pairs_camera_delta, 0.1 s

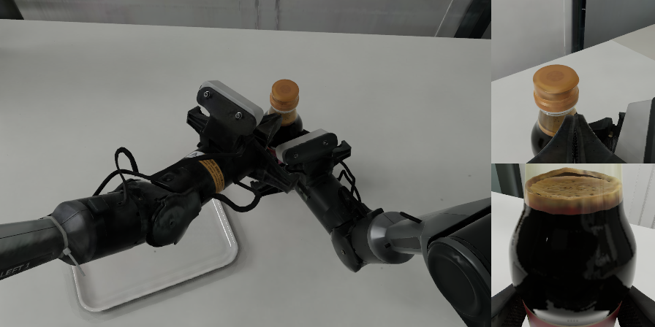R 55 -35 733, -43 -61 66, 89 -38 24, 62. L 36 -53 613, 60 -47 64, 77 55 -32, 0. Camera 722, 0 -52 -85

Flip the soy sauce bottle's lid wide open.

R: position x=+0 y=+0 z=+0 rotation rx=-0.1 ry=+0.0 rz=+0.0 grip=-41 | L: position x=+1 y=-5 z=+3 rotation rx=+0.1 ry=-0.1 rz=-0.1
